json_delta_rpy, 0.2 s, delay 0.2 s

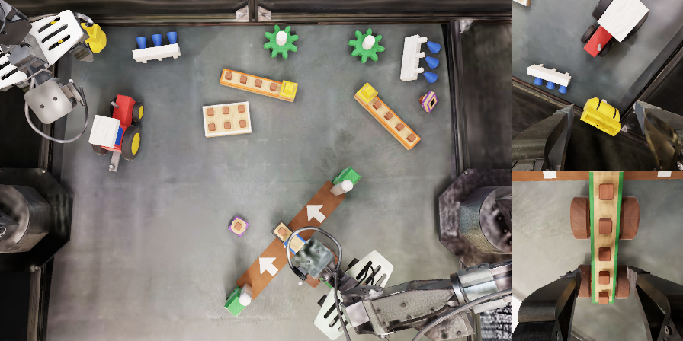R -121 -158 87, -1 3 -100, 74 -68 -3, 46. L 242 299 205, 5 -6 -100, -51 86 -8, 64. Camera -6 -8 861, 12 1 -99, 0 -100 -1

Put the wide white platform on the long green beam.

{"right": {"position": {"x": 13.7, "y": 21.5, "z": 14.1}, "rotation": {"roll": 0.9, "pitch": 0.5, "yaw": 3.2}, "grip": 1.00}, "left": {"position": {"x": -7.5, "y": 5.1, "z": -1.5}, "grip": 1.00}}
